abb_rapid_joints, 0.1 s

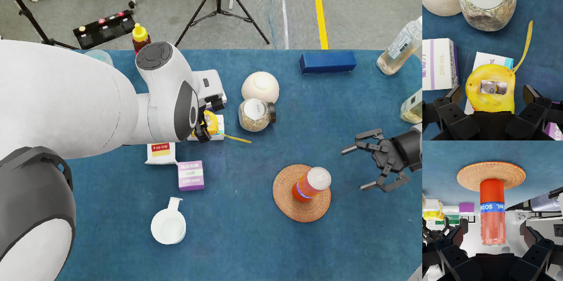R joints -7 34 -31 -118 42 76 -35, 358 -341 121, -31 88 -36, -95 -32 3, 85. L joints -11 18 -12 -135 -24 160 29, 496 23 73, 7 -24 -97, -96 -26 0, 85. Camera 134 -4 831, 38 1 -93, 3 -100 0
T_ROB_R: MoveAbsJ [-6.8,33.7,-30.7,-117.9,41.6,76.4,-35.0], vmax, fine, tool0;
T_ROB_R: g_MoveTo 84.8;
T_ROB_L: MoveAbsJ [-11.3,18.3,-11.6,-135.1,-23.9,160.4,29.3], vmax, fine, tool0;
T_ROB_L: g_MoveTo 85.0;

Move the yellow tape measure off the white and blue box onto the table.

T_ROB_R: g_MoveTo 85.0;
T_ROB_L: MoveAbsJ [-10.3,20.5,-12.6,-134.0,-24.8,161.4,31.8], vmax, fine, tool0;
